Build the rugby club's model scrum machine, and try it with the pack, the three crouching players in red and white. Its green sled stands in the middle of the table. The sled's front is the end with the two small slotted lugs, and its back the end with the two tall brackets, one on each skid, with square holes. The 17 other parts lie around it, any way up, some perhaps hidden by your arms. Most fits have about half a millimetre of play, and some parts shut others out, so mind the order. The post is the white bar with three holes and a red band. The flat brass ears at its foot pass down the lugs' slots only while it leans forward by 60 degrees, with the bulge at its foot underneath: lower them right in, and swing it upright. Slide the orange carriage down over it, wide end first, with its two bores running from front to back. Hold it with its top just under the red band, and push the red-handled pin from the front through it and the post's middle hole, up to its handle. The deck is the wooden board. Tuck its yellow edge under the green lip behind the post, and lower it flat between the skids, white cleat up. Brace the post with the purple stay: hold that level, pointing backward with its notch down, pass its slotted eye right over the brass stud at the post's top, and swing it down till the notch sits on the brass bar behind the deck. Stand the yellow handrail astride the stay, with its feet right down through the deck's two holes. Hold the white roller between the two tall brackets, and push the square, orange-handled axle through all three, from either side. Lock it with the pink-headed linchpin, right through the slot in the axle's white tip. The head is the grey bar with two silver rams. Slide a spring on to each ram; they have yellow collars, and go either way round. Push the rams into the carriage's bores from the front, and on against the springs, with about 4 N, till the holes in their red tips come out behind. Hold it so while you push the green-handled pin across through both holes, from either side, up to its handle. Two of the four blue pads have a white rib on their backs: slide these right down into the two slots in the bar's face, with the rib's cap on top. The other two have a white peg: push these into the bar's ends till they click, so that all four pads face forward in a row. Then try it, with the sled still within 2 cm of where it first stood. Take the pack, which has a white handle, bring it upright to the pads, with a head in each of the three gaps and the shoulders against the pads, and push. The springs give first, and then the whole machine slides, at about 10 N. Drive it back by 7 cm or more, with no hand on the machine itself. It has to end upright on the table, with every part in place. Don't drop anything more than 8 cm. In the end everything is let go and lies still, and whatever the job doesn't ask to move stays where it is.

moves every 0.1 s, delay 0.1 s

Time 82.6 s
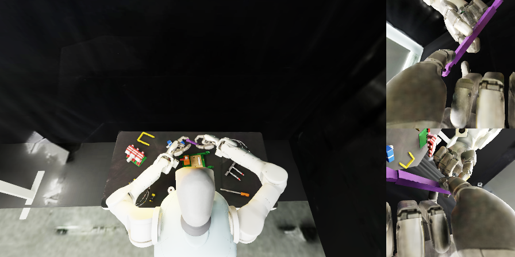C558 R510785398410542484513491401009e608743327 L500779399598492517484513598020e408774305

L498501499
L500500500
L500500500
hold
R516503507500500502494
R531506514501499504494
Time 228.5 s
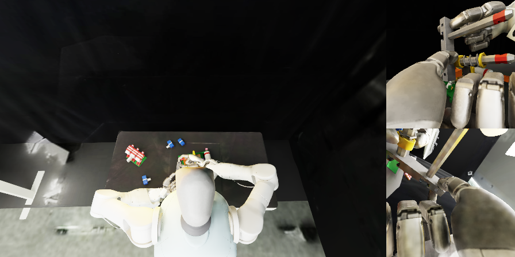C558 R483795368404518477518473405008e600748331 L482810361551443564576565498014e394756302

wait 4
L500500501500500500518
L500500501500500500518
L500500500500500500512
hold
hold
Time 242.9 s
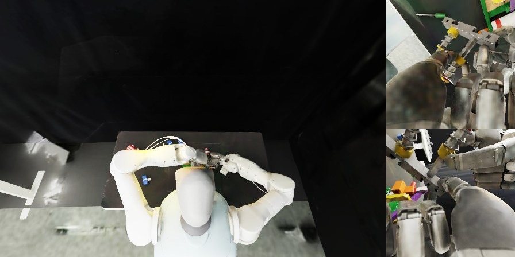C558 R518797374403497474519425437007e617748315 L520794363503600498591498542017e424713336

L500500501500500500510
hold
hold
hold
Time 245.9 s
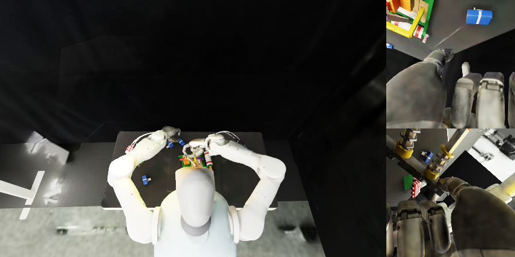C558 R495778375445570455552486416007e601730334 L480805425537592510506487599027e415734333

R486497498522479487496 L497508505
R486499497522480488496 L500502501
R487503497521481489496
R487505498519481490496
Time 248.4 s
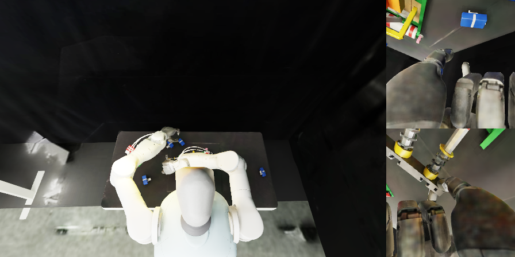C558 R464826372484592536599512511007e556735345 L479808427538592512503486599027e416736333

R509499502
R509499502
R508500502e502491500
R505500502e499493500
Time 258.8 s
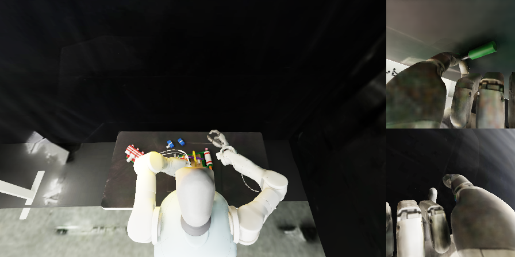C558 R531791419414515548450471419023e611753320 L511844336499599487594496466003e449733343

R477503482477498530500 L499488500
R476504480476498530500 L498476500500499500500
R476503478475499528500 L487472501496489499500
R475503477473499527500 L476472502493480498500
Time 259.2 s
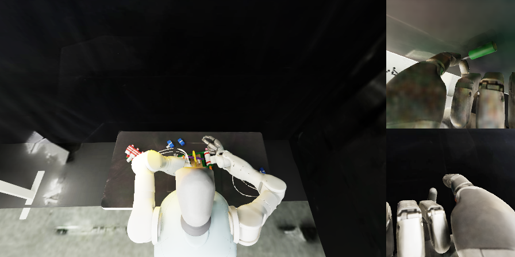C558 R522792412412490546475427436023e610760317 L510837336500599485595495470003e445728343

R475501477474501526500 L469471507491473495500e454475487
R475499476475502524500 L466469510490469493500e449477481
R476499476476504522500 L467469514489467491500
R478498476478506520500 L470470517489467489500
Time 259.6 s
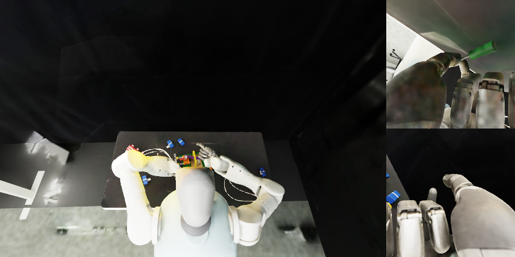C558 R511791402420476555508405470023e608767314 L497825339517595474598486512003e425719337

R482497477482506517500 L472471520488468487500
R485498479485506515500 L474471522487468486500
R493500482490505511500 L477473524486469484500
R500501484495503507500 L479474526486470483500
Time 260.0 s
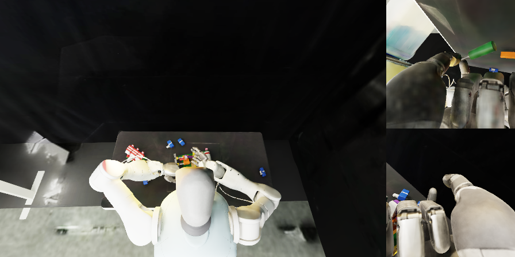C558 R504790393432473568530405493023e606774309 L487812347549583472576476560003e403719323

R502501492498502503500 L482475528484470482500
L486475529483472480500
L489478530482474479500
L491480531480475479500
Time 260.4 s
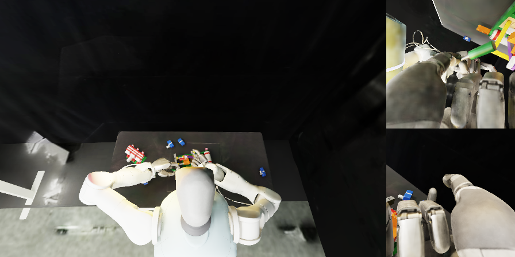C558 R505791390435473571534406495023e606776307 L481800360580558482535480592003e393725311

L495481532478476478500e492520486
L498482533478477478500e494521489
L499486532476480478500
L503487531476482477500
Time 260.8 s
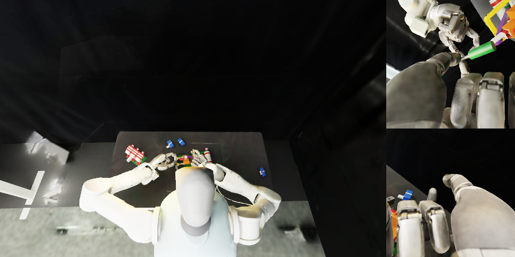C558 R505791390435472571534406495023e606776307 L479791375597525501497509600003e390733307

L506490530476483478500
L508491529476485479500
L510493527477487479500e505516505
L512494526477488479500e506517505
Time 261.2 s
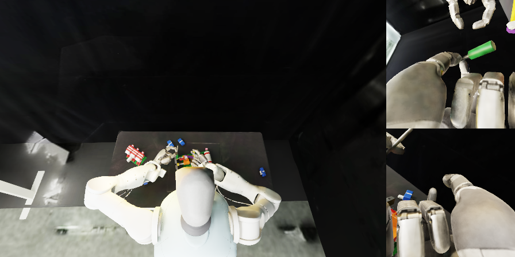C558 R505791390435472571534406495023e606776307 L482786389597496523482548586003e393737310

L512499523477489480500
L513497522478490481500
L514499520478491481500
L515501519479491481500
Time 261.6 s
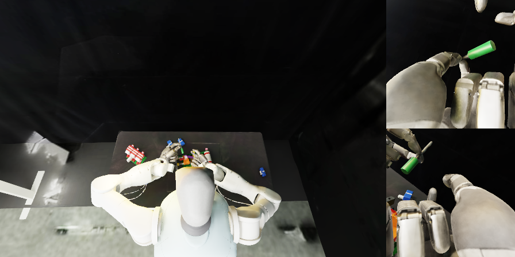C558 R505791390435472571534406495023e606776307 L486784399589480541488576564003e396742313

L514503515482492485500
L512503511485493487500
L509502507490495491500
L506502504494497495500
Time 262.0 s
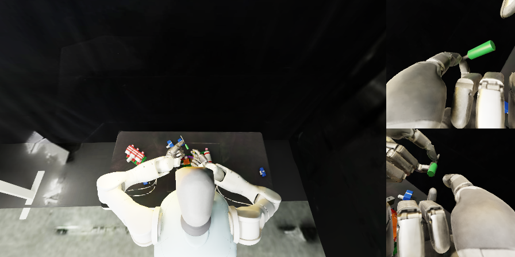C558 R505791390435472571534406495023e606776307 L491785406576474559503593537002e400747318

L503501502497498498500
hold
hold
hold
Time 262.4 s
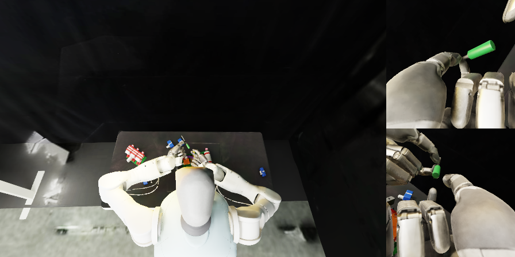C558 R505791390435472571534406495023e605776307 L493786407574474562505594533002e402748319

hold
R490496507498500500500
R480493514497500499500
R482491514
R488494511
R494497506
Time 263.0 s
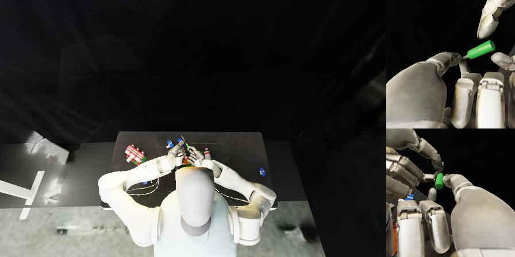C558 R498788395435475572533406498023e600777311 L493786407574474562505594533002e402748319

R498499501
hold
hold
R500500500500500500475
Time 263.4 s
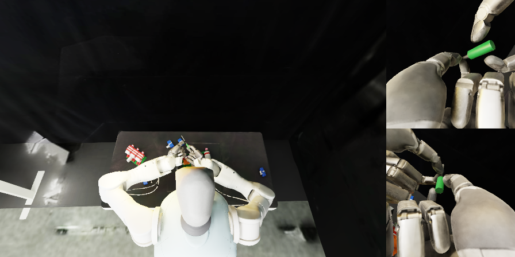C558 R497788396435475572534406498023e599777313 L493786407574474562505594533002e402748319

R500500500500500500475
R500500500500500500493
R500500500500500500493
R500500500500500500493
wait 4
L500500500500500499515
L500500500500500500515
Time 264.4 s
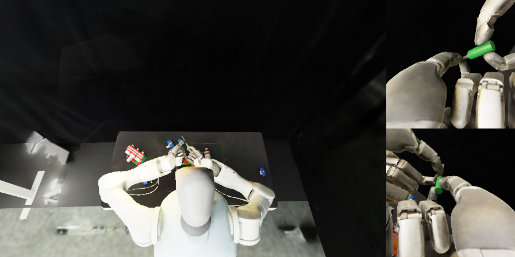C558 R498788396435475572534406498011e599777313 L493786407574474562505594533003e402748319

L500500500500500500508
hold
hold
hold
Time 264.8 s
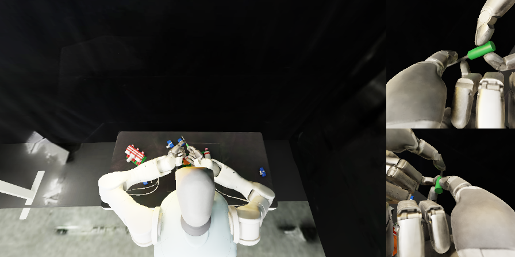C558 R498788396435475572534406498011e599777313 L493786407574474562505594533013e401747318

hold
L493498496
L485496492
L483496491
L484497491
L491498495
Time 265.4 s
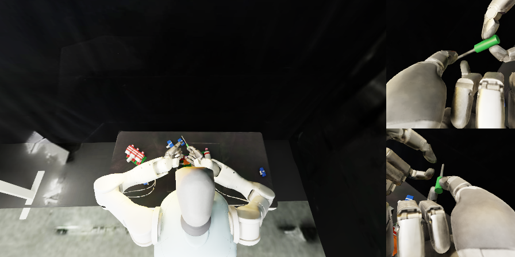C558 R498788396435475572534406498011e599777313 L488784405574474562505594533013e398746315

L497500500
hold
hold
L491513493501505503486
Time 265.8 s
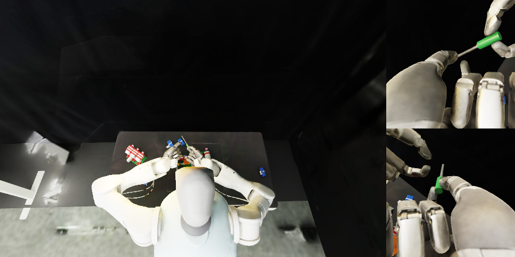C558 R498788396435475572534406498011e599777312 L486784403574474562505594533013e396745313

L481526487502509506486
R503502489496496506493 L469541481503513510500
R505504477493492513493 L464550477504517512500
R509511466488492519493 L464555476504518513500
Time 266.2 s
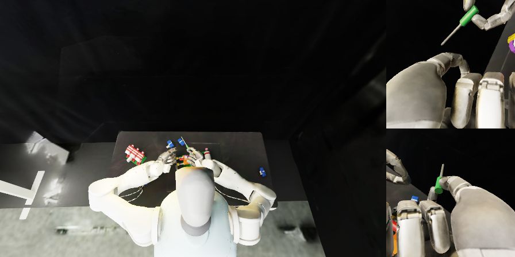C558 R498788392433473570540408503011e601777310 L477797397586480547501593537000e393744309

R510517458484492524493 L468555475504518514500
R511524457482495525493 L481550479503516512500
R511527458482499523493 L494543484503514510500
R510532459481504521493 L508526492502509506500
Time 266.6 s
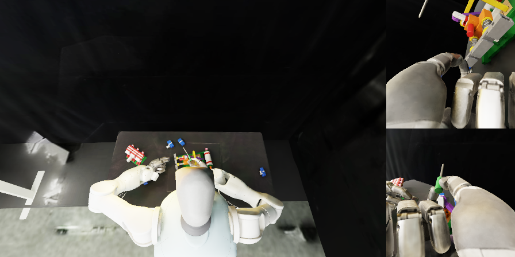C558 R502796375438466571568432527011e608779297 L466820387597496523494590544000e393747308

R509535461481508520493 L518512499501504503500
R508540464482512517493 L511505501
R507543467483514514493 L502501500
R504539479486514509493
